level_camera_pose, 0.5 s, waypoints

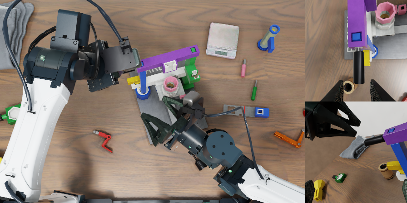R 9 689 220, -76 2 65, 56 53 64, 91. L -87 658 316, 43 82 37, 28 27 -92, 27. Camera 925, 0 95 33, 100 0 0
R502672305424502565556553564091 L478665329543582537528527408027

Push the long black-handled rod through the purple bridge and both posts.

R502672305424502565556552564091 L475668328543583536528526408000
